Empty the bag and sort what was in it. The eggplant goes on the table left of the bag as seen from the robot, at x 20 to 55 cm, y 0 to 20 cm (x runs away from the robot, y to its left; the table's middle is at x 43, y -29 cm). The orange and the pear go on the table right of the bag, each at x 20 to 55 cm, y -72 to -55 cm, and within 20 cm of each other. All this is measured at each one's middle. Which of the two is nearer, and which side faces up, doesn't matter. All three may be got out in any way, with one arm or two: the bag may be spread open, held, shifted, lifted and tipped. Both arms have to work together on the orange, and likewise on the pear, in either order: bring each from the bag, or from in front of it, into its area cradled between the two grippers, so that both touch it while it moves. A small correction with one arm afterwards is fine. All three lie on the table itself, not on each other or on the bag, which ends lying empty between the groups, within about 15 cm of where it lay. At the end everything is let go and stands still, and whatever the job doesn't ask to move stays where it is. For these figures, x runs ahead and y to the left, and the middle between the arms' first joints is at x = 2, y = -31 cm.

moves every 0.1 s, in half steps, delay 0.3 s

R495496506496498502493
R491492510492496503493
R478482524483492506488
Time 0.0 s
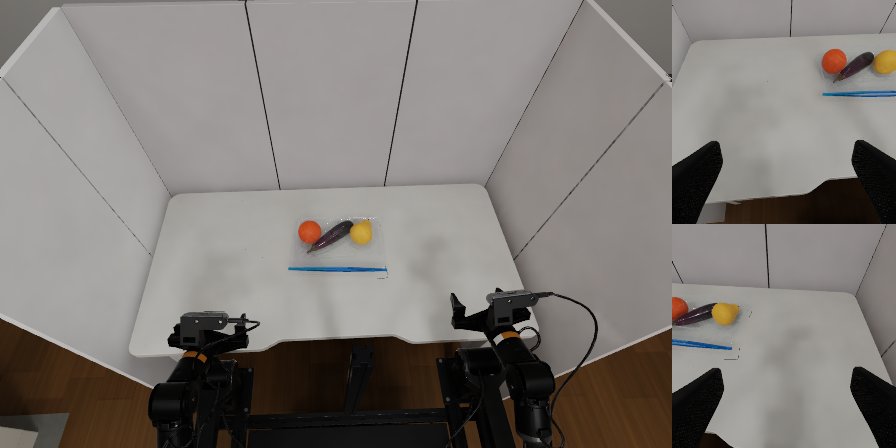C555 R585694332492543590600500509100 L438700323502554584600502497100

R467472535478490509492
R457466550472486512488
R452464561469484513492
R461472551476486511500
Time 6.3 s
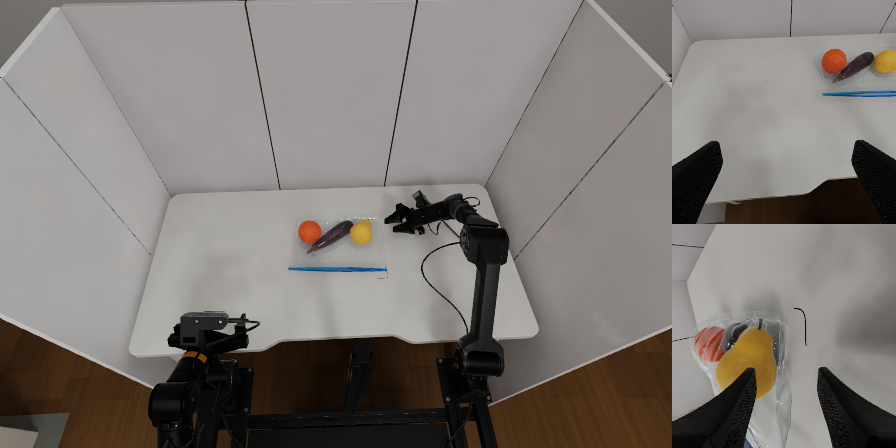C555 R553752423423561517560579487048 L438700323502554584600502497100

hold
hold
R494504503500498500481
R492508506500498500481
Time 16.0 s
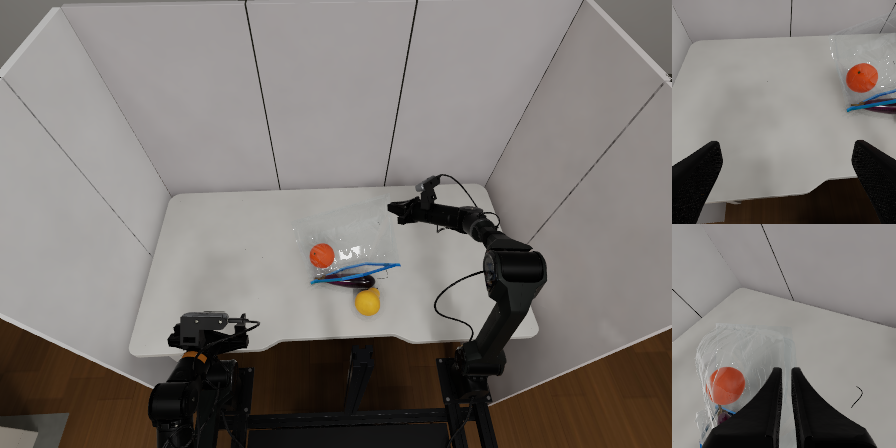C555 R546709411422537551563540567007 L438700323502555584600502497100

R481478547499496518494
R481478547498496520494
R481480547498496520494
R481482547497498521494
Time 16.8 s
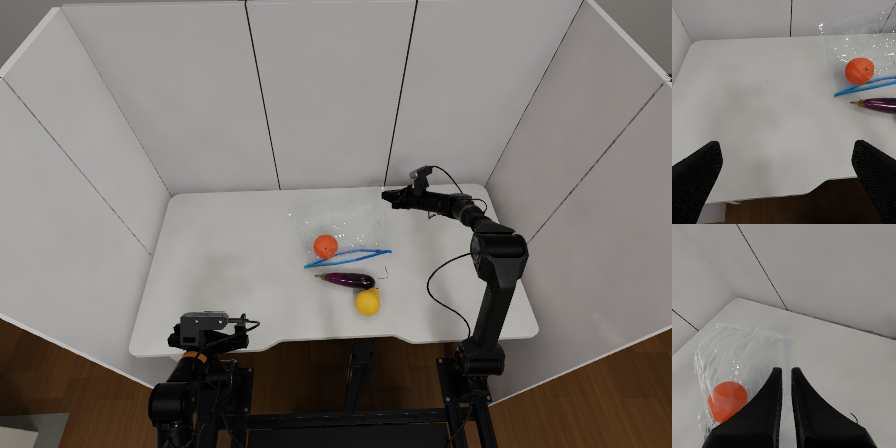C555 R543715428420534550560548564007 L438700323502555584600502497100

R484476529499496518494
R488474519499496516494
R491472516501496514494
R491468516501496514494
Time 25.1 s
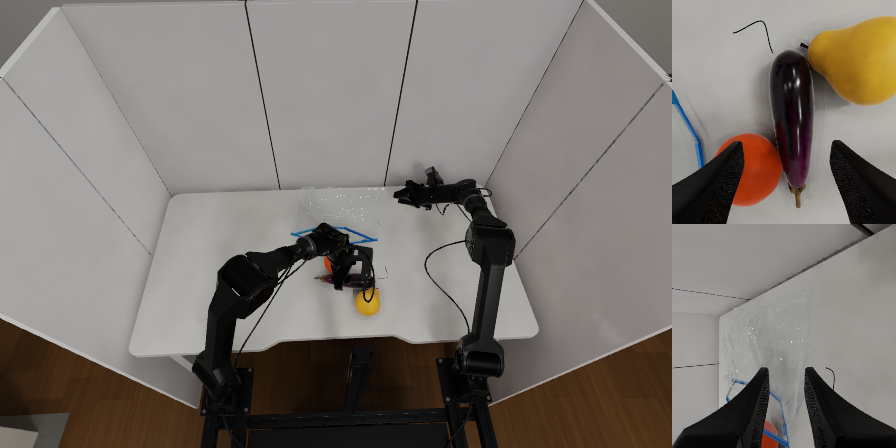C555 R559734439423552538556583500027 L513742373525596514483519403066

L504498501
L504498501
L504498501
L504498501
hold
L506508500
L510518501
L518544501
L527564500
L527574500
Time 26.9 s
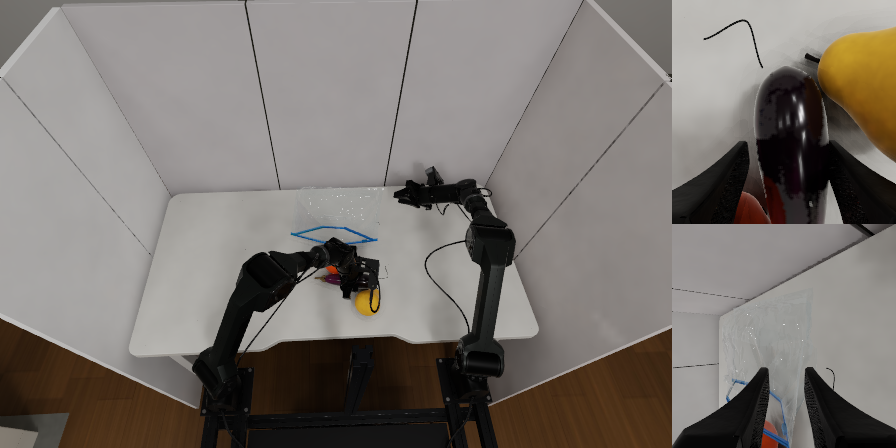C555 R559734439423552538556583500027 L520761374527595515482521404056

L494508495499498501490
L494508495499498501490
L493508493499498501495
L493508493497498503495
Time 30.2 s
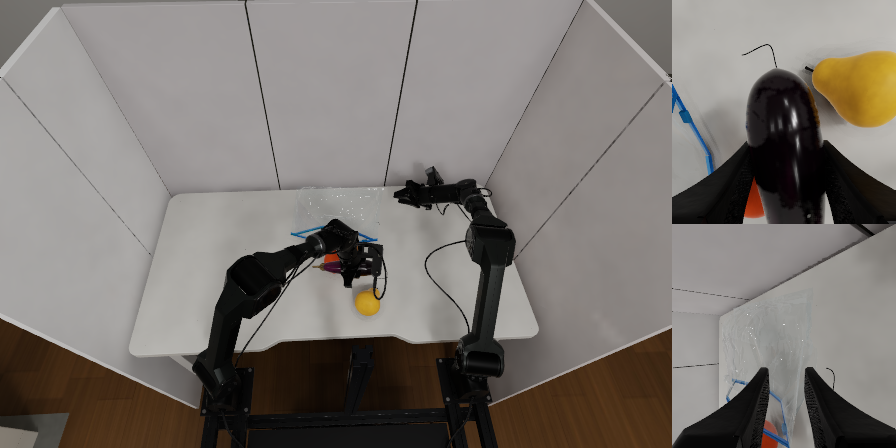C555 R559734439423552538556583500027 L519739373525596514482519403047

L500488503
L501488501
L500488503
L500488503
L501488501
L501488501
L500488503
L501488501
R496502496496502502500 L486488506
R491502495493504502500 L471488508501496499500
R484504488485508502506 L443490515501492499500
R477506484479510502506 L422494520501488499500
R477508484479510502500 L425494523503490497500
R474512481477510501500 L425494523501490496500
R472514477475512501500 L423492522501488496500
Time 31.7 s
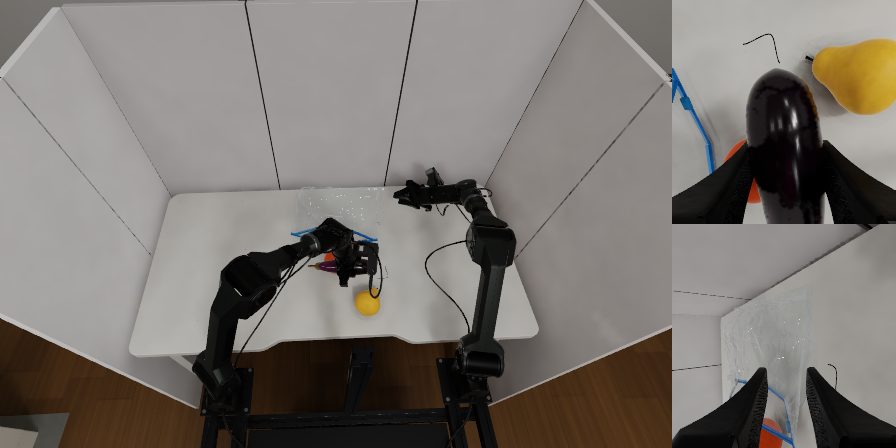C555 R558734438423552537554584493032 L512738374524596515486519403047

R471514476472514498500 L419494520501488496500
R468514473470514500500 L416494520503488497500
R469514472470514500500 L415494522504488496500
R470514470470514500500 L416494523503488497500
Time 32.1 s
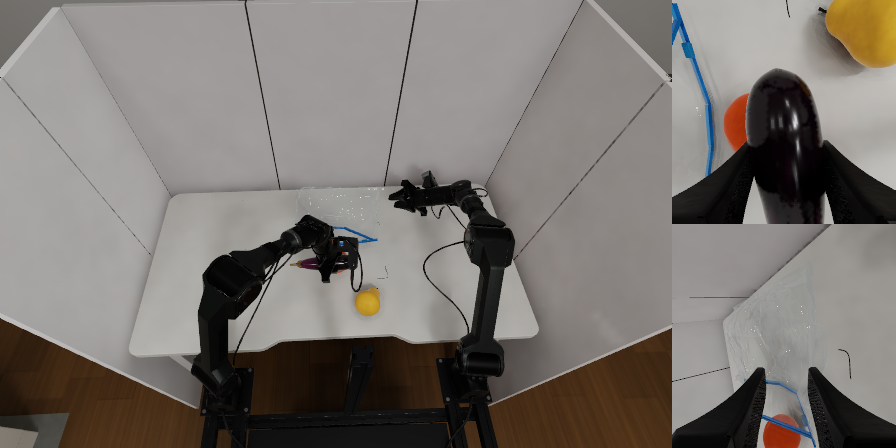C555 R554734435424555535552584481033 L501738377523596516492518402047

R470516470470516497506 L416494523503486497500
R472516469470516497506 L415494522503486497500
R473514470470516497500 L414496519503488497500
R475514468472518498500 L414496519503488497500
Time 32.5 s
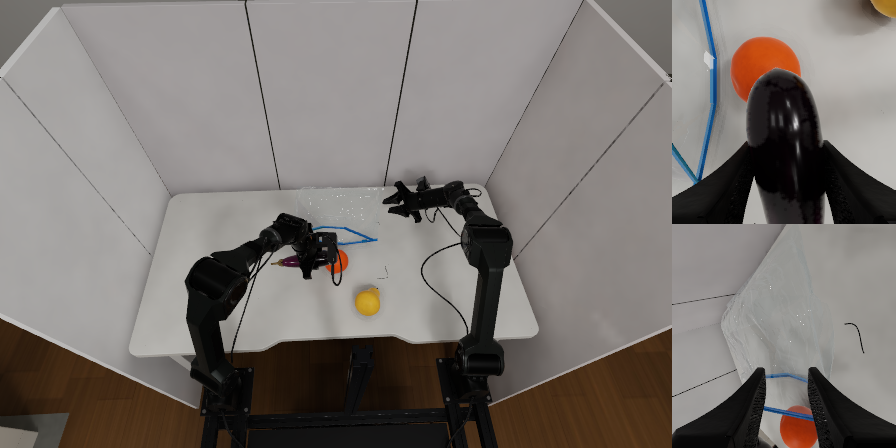C555 R549735430426559531549580465034 L487737380522596518499519402047

R475514468472518498500 L415498522503486497500
R476514467473518497500 L415498522503486497500
R475514466472518496500 L413498521503484497500
R477516466472518496500 L414500519503484497500
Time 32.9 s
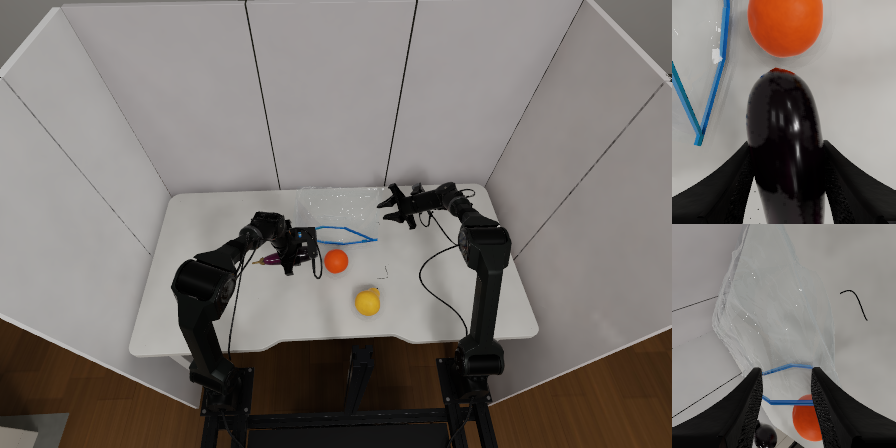C555 R544736424428564528545573448038 L473737383521596520507519402047

R477516466472518496500 L414502519503484497500
R479516464472518496506 L414502519504484498500
R480514463473520494506 L414504519503484500500
R480514463474520495500 L414504519501482499500
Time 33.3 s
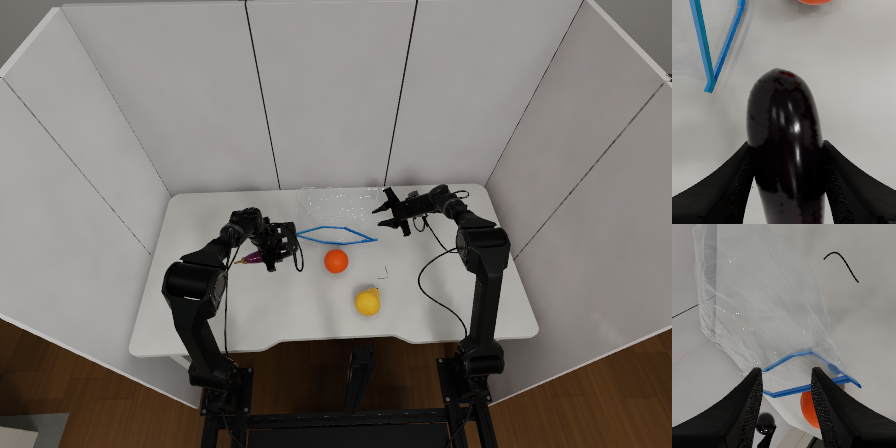C555 R539737418431568523539562432038 L457738387520596522517519403047

R480514460473522494500 L414512519501484499500
R480516457470522494500 L416522520501484499500
R481514461476520494500 L430520520501488499500
R484514458474522493500 L440534521504492498500
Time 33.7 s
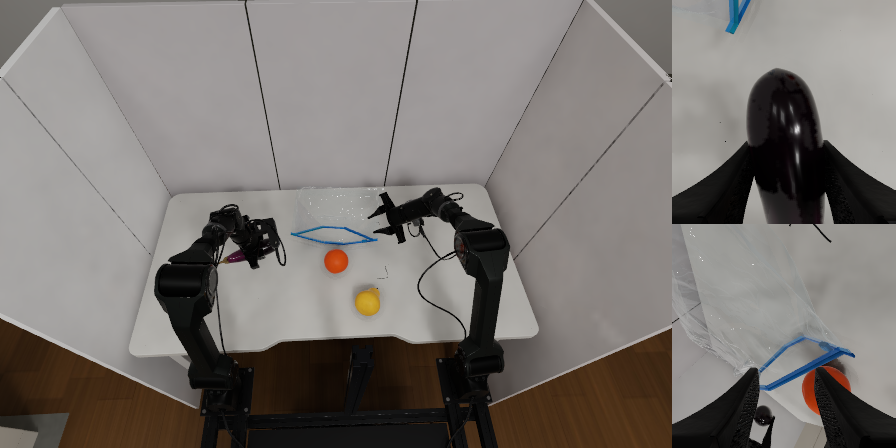C555 R535737412434572520532551420043 L443739390517595524527519406047

R484516453471524493500 L444548522504494498500
R487514461476520494500 L455544519
R487514458476522494500 L460554514
R488514454476524491500 L458562513
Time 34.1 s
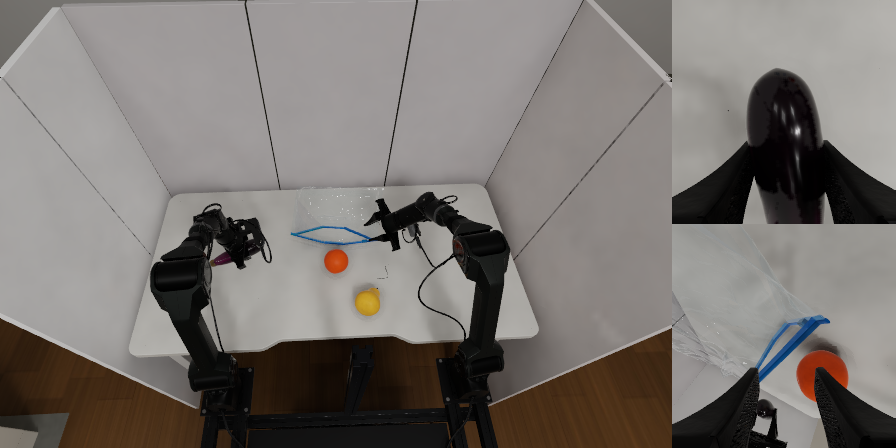C555 R532738405437576516525540412043 L433743392516596525532518407047

R490514461480522492500 L466554510
R490514464480520492500 L469552507
R493514463481520494500 L471552505
R494512468484518494500 L478546504
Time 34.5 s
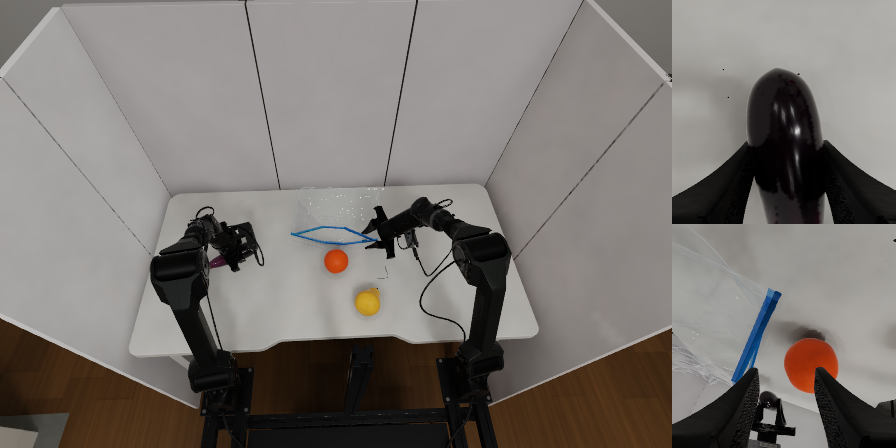C555 R530739398440579512515526405043 L427752394516595525533519407047

R496512475487516493500 L483536501
R498510487491510495500 L492520500
R503510494496506496500 L494512500
R503508497 L496508499501498499523
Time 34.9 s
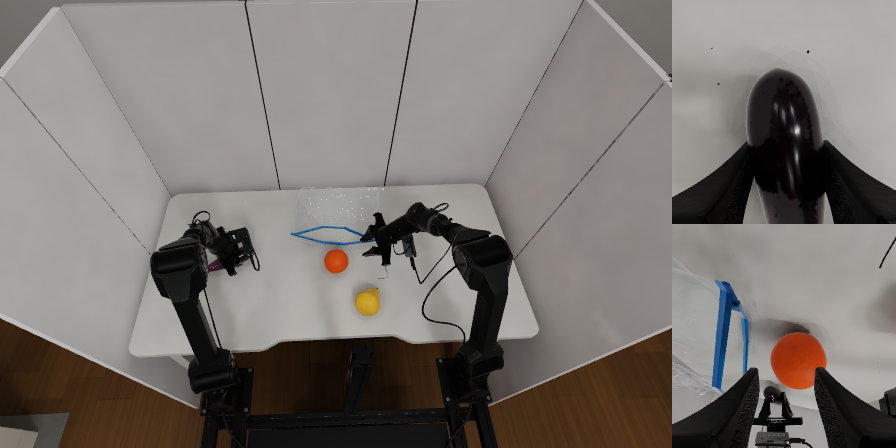C555 R528739392443582510506516401043 L423760395517595526532519407047

R501508499 L496506496500500500523
R503508500 L496506496500498500514
R503508500 L496506496
R503508500 L496506496
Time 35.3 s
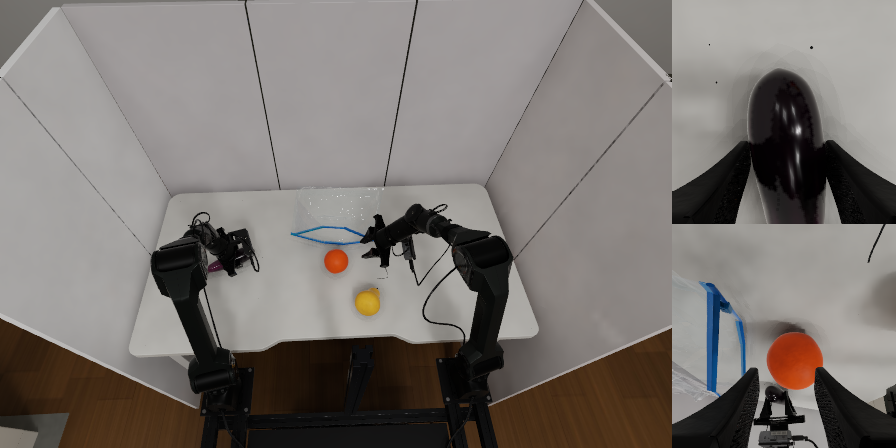C555 R528739391444582510503514401043 L423761395517595526532520408062

R503508500 L497506494
R501508499 L497506494
R501506499 L495498493500500500508
R501504499 L495490493500500500508
L497462489
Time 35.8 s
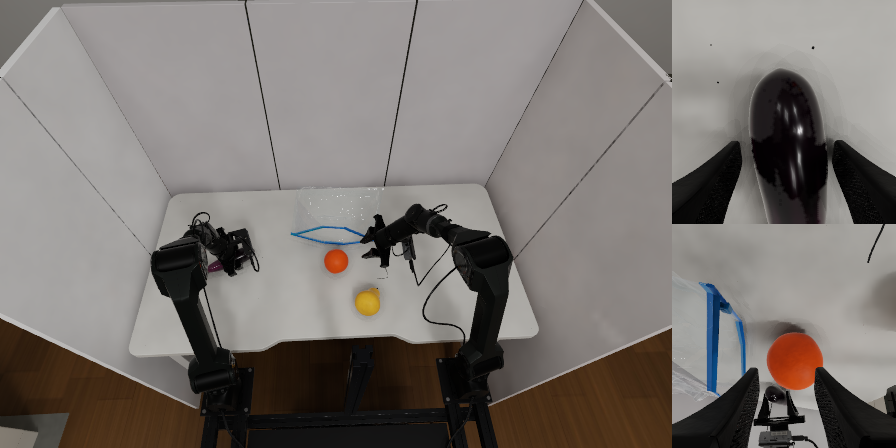C555 R528740391444582510503514401043 L422761396517595527532520408069

L495438487
L497444486
L497448486
L495452490
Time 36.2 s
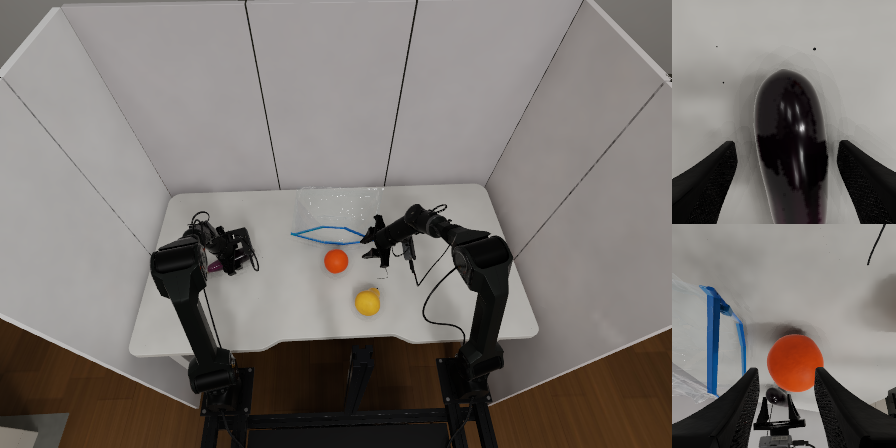C555 R528740391445583510502514401043 L422758396516595528532521408077

L495452493
L494456495
L496464496
L496470496
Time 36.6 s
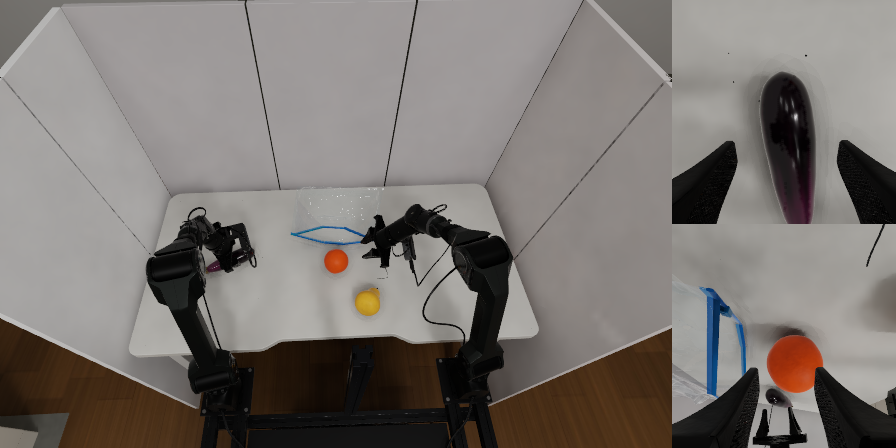C555 R528740391445583510502514401043 L422749394516595527532521408077

L494474497
L494474497
L494474497
L494474497
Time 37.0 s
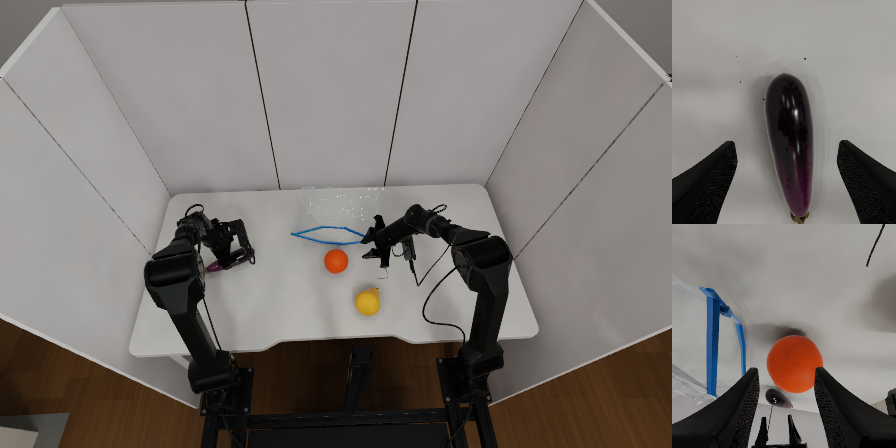C555 R528740391445583510502514401043 L423746393516595527532520408077

L494478497
L496484499
L494488500
L494490500
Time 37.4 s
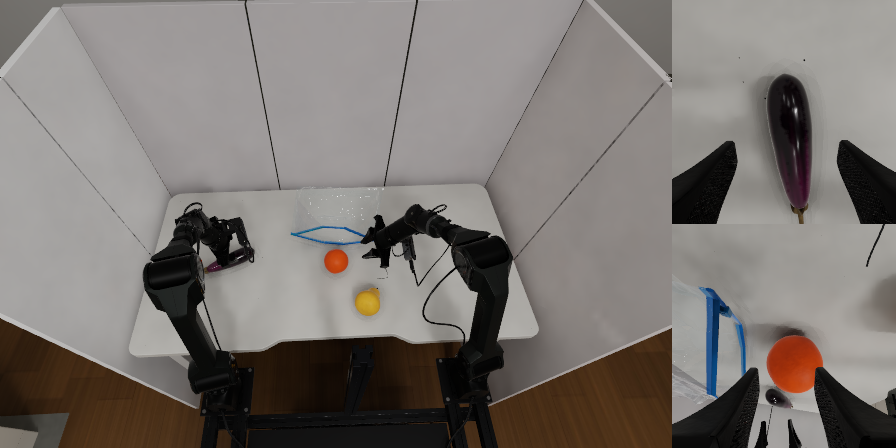C555 R528740391445583510502514401043 L423743393516595527532520407077

L494490500
L494492500
L494492500
L494492500
L494492500
L494492500
L496492502
L497494500
hold
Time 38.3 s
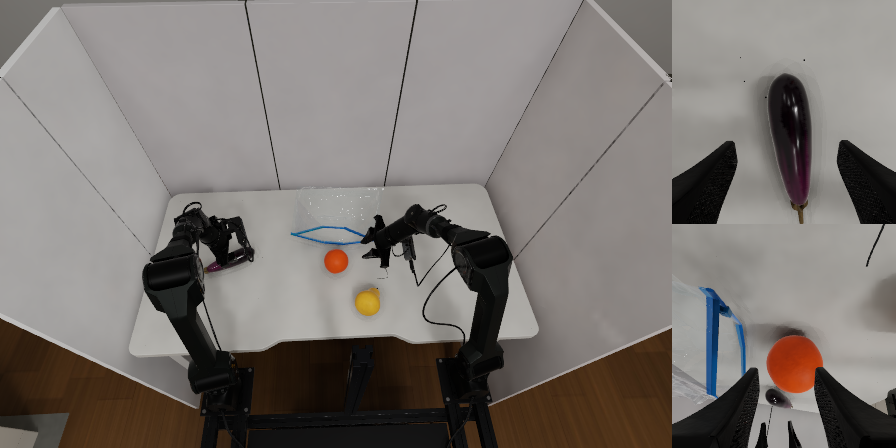C555 R528740391445583510502514401043 L422742393516595527532520408077

hold
hold
hold
R497502500 L511502500499502499495
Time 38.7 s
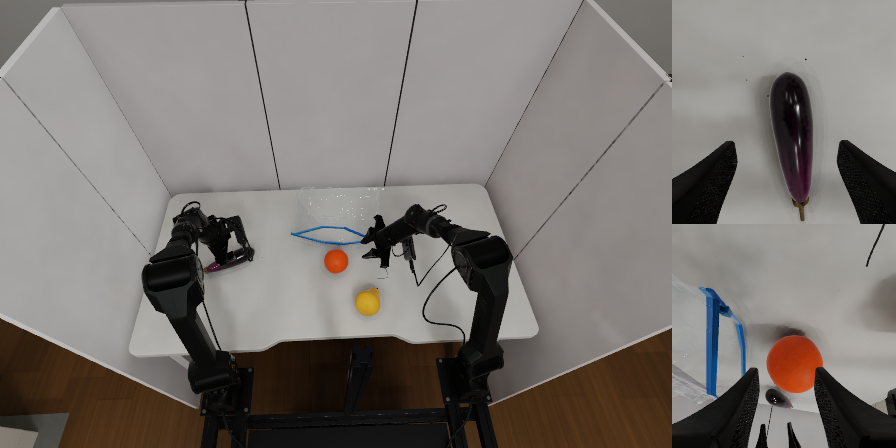C555 R528740391445583510502514401043 L422741393516595527533521408077

R496502499 L525502499500504497495
R493506499500502497500 L552504499498510496490
R493508499498504496500 L578508498498514493490
R493508499 L568508497498512493490
R494508500 L572510493498512493490
R492508500497504497500 L579512491495512493490
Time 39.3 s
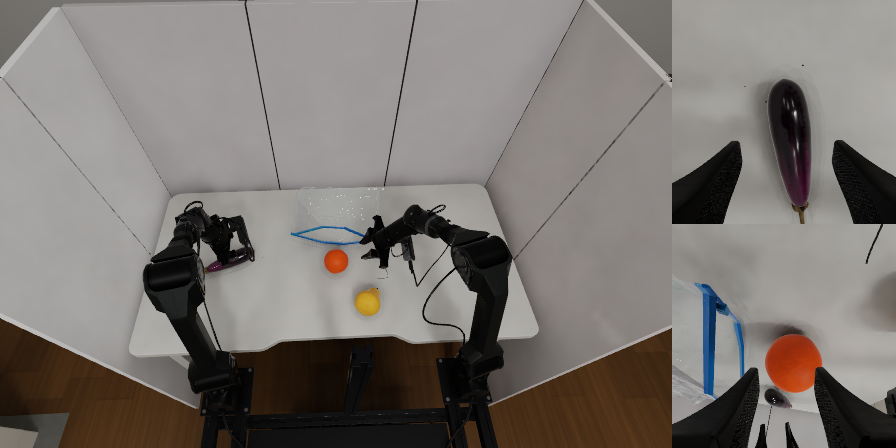C555 R527740390446583510502513401043 L425741393518595526530521407067

R492510500497506497500 L593514491497514492490
R489510500497506497500 L599516490497516492490
R490510502497506497500 L597518492497516492493
R490510502497506497500 L597520492497516492500
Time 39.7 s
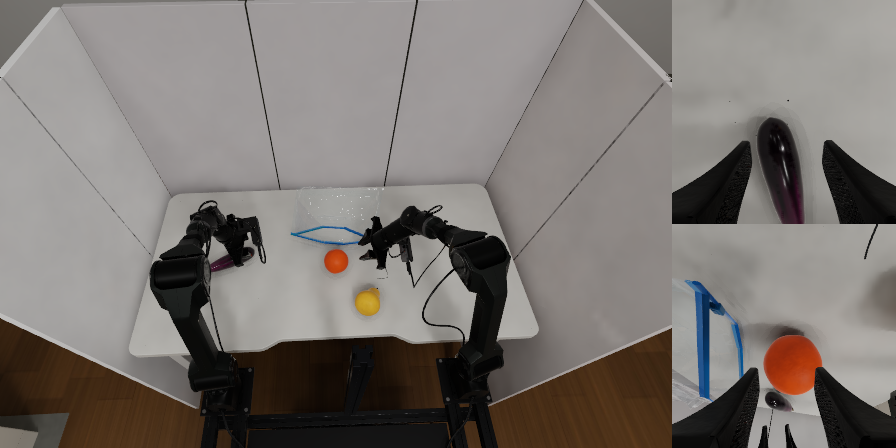C555 R526741390447584510501512401043 L437741393522594524522519404052

R490510502497504497500 L596522493497514492500
R489510503498504496500 L596520496497514492500
R487508505498504496500 L596518499497514492500
R489508506498506496500 L596516502498514493500
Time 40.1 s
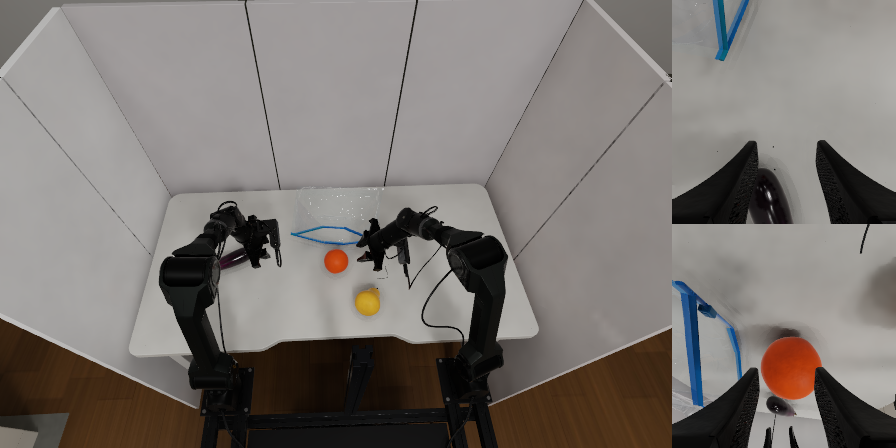C555 R524742389449585510498511401043 L452742391528594520513517402044

R489508506500506497500 L596514502498514493500
R489508506500506497500 L589514501498514493500
R492506506 L565512500498508493500
R492506506 L555512499498506493500
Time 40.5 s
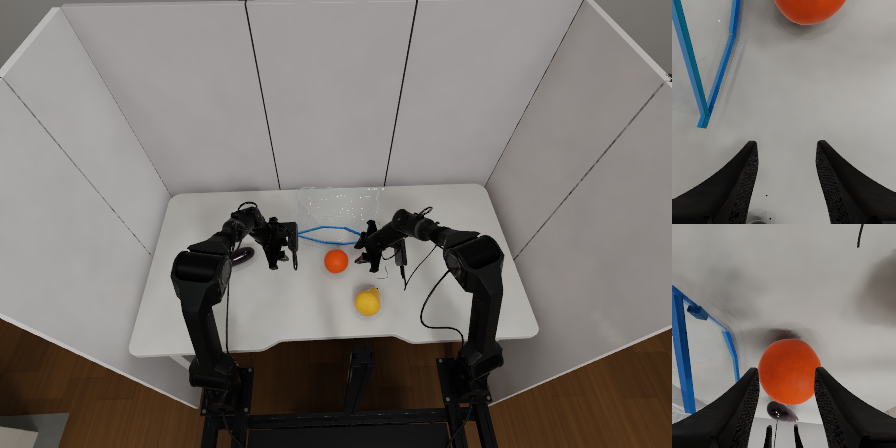C555 R522744389451587510496509401043 L466744390533593515504515401044

R493504507499502499500 L551512501500506494500
R493504507 L548512501498506496500
R495504506 L544510500498506496500
R496502504 L538510500498504496500
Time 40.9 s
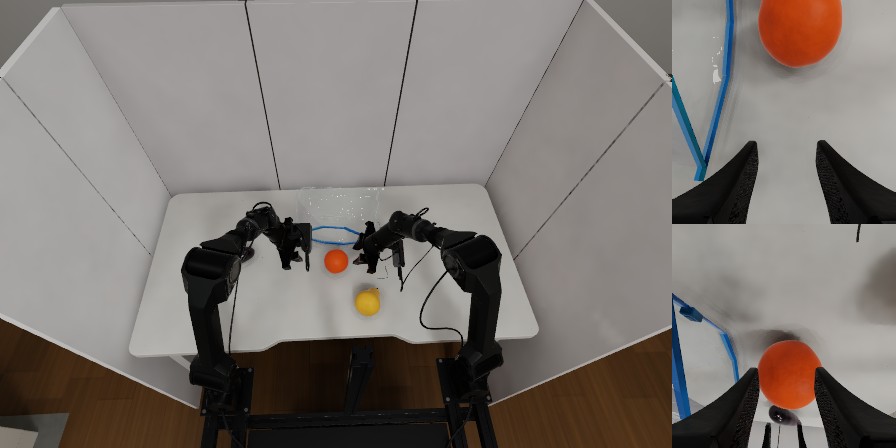C555 R521745389452587510494509401043 L476745390536592513499514401044

R494502503 L530510500
R496502504500502500500 L527510497498502496500
R496502504 L527508497
R495502506 L528508499498504496500
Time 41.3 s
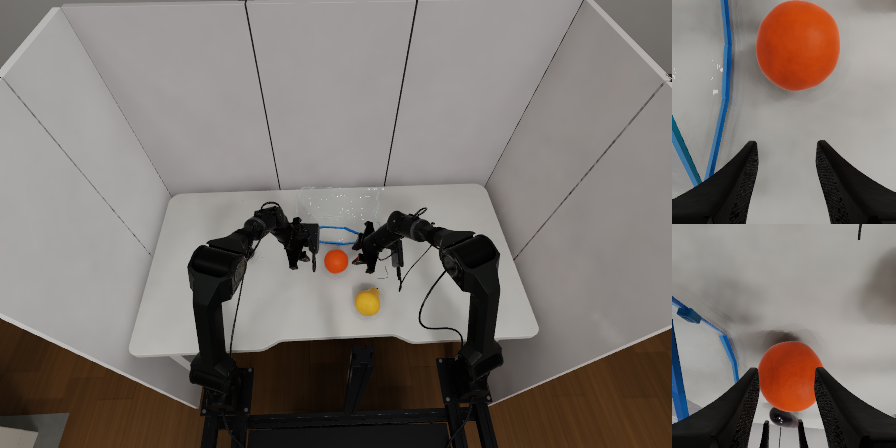C555 R521745389453588510494508401043 L482746390538592512495515401044

R496504504 L528508499
R496502504 L523510499
R497502506 L517508496
R497500506 L511508497
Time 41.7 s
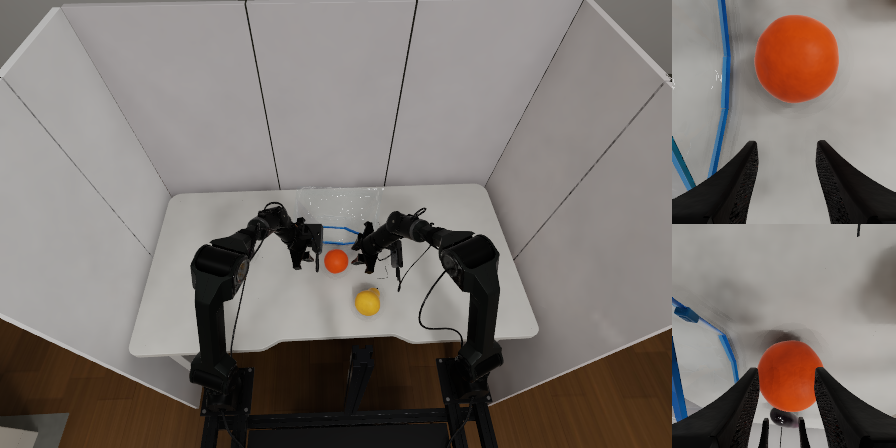C555 R520746389453588510493508401043 L485746391539591511494515401044

R497500506 L511508497
R497500506 L511508497
R497500506 L510508498
R497500506 L508508497
R499500504 L510508495
L510508495
L508508497
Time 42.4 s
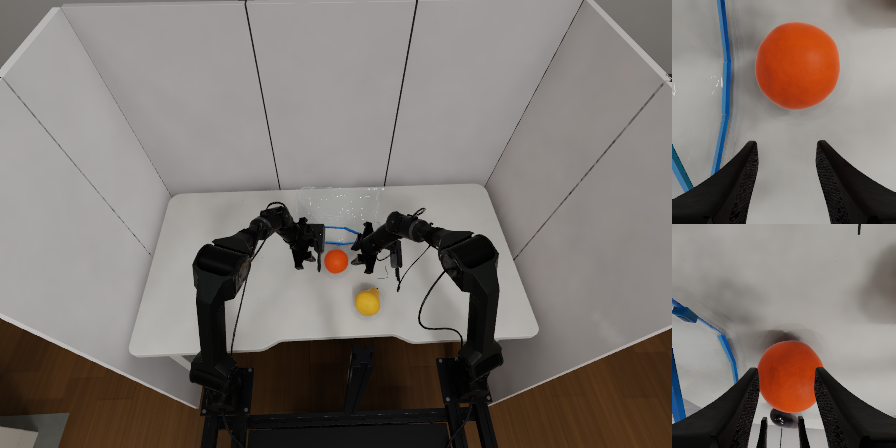C555 R520746389453588510493508401043 L486746391540591511493515401044

L508508497
L510508495
L508508497
L508508497
R499510501 L513516495
R499518501 L515526495
R494536500 L521544495
R491550498 L527562495
R483558495 L534570493
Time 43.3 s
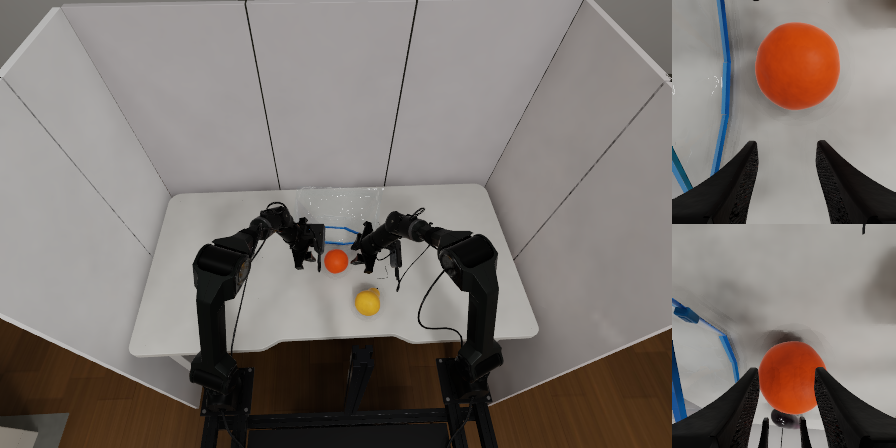C555 R520747389453588511492508401043 L486746391540591511493514401044

R477560492 L536574490
R471544493 L539558490
R470530494 L539544490
R472510498 L532526492
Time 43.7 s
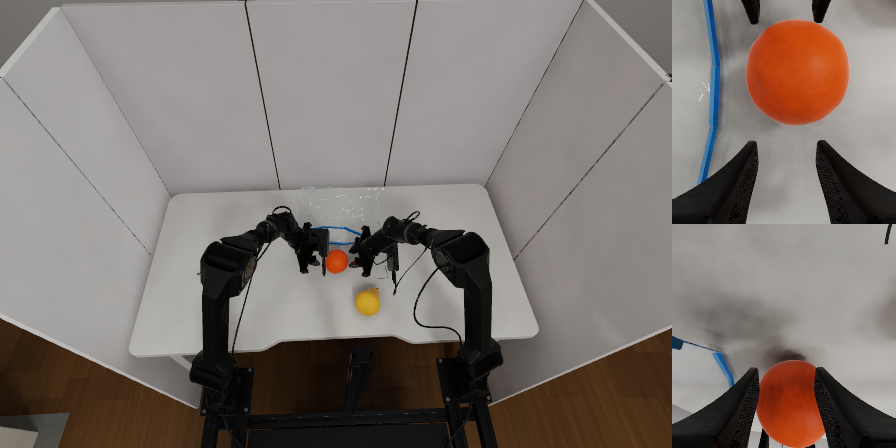C555 R518754390454588511492509401043 L490754390540591510494514401044

R476500502 L528514496
R482486499 L523496499
R483474498 L524486498
R487454496 L528466496
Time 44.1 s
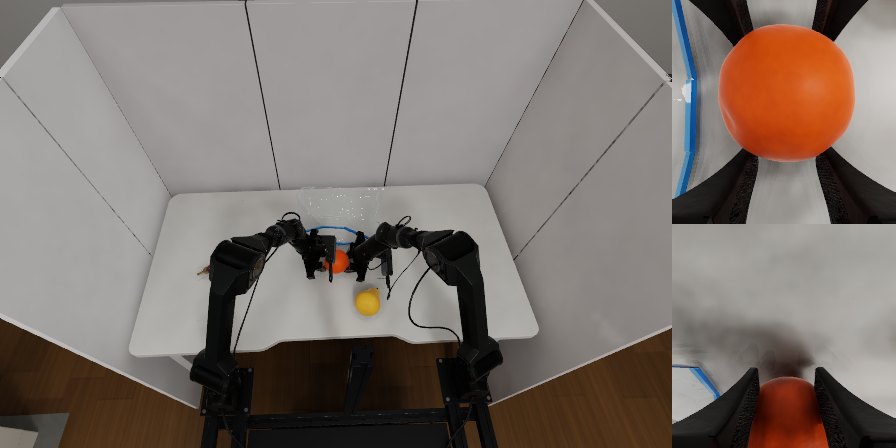C555 R515760389454588511493508401043 L494760389540591509493513401044

R491434495500500500500 L532446494
R512426490500496500500 L552438488500498494500
R531430487499492499500 L573438483498496493500
R553450484496490499500 L594456478498492490500
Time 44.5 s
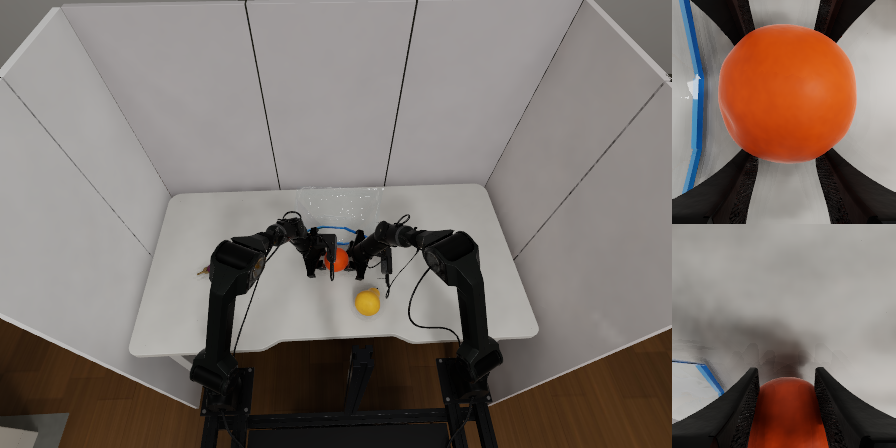C555 R515758390456589511492509401043 L494758390538592510494514401044

R566466479494488497500 L609472473497492489500
R563478476496488496500 L606482473497492489500
R566484479496488496500 L609488473495492487500
R568486479497486494500 L612492473495490487500
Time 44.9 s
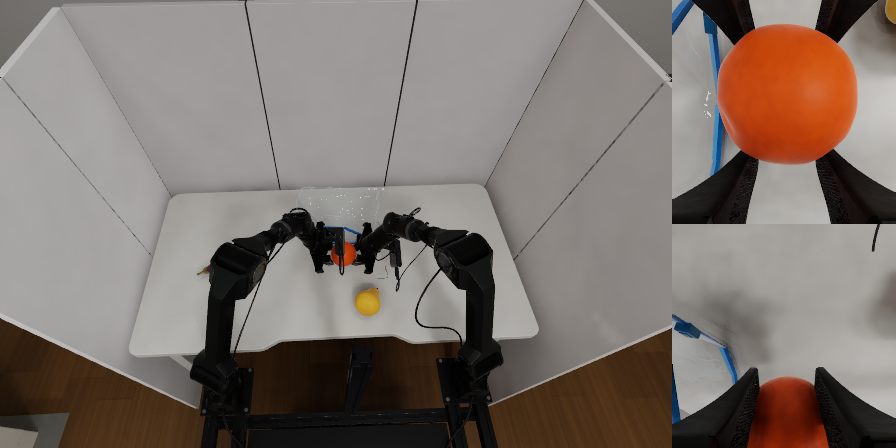C555 R522749390457590510495508400043 L501750389539591511497513401044

R570488477497486494500 L614492474497490486500
R571488479498486496500 L616492474498490487500
R573488480497486497500 L618490475499490486500
R571488479497486497500 L617490477499490486500
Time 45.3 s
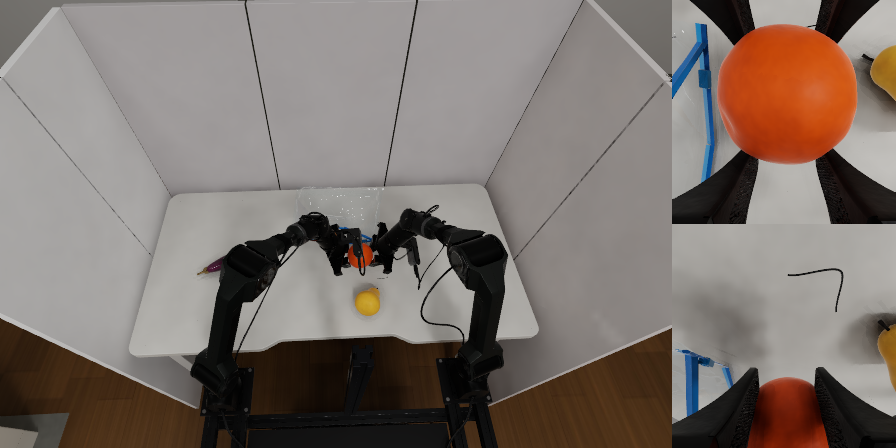C555 R535747388461592505500506400043 L515749386542590511503510401044

R571488479496484496500 L617490477499488486500
R573488477496484496500 L617490477502488486500
R571488476496484496500 L617488477502488486500
R570488474496486496500 L617488477502490486500
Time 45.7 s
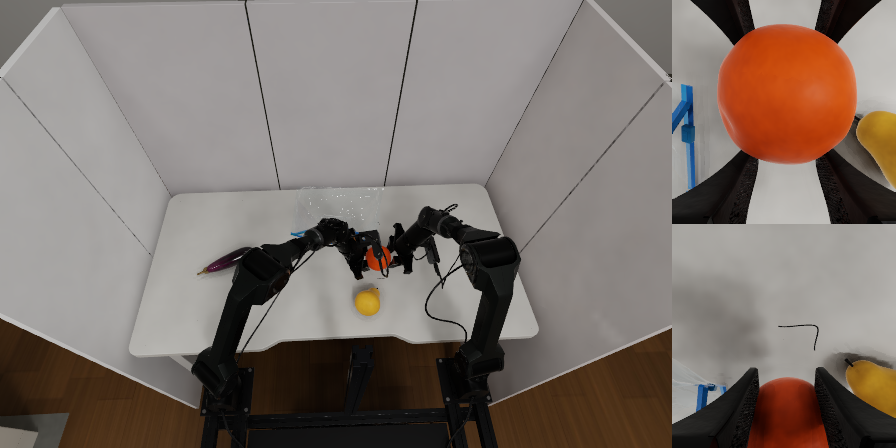C555 R549747386464593502506504400043 L529749383544589511510507401044

R571490473496486496500 L615488478501490484500
R568490473493486496500 L612488476501490484500
R568492470491486498500 L614488474501490484500
R569494469491486498500 L614488474501490484500
